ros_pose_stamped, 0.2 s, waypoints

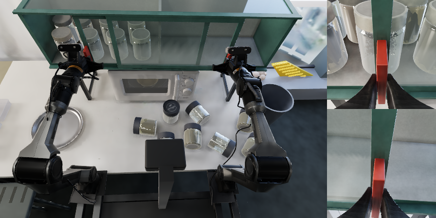R 401 -296 356, 92 0 -38, 0 -100 0, 10. L 400 288 360, 92 0 -38, 0 -100 0, 10. Camera -197 -5 918, 54 -3 -84, -1 -100 2
right_pose: {position: {x: 0.4013, y: -0.2963, z: 0.3564}, orientation: {x: 0.832, y: -0.001, z: 0.555, w: 0.001}}
right_gripper: {position: 0.0100}
left_pose: {position: {x: 0.4003, y: 0.2875, z: 0.3604}, orientation: {x: 0.831, y: -0.002, z: 0.557, w: 0.001}}
left_gripper: {position: 0.0101}

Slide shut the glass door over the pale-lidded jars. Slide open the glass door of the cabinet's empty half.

right_pose: {position: {x: 0.4017, y: -0.2550, z: 0.3571}, orientation: {x: 0.829, y: 0.003, z: 0.559, w: -0.002}}
right_gripper: {position: 0.0036}
left_pose: {position: {x: 0.4017, y: 0.3312, z: 0.3583}, orientation: {x: 0.829, y: -0.004, z: 0.560, w: -0.003}}
left_gripper: {position: 0.0043}
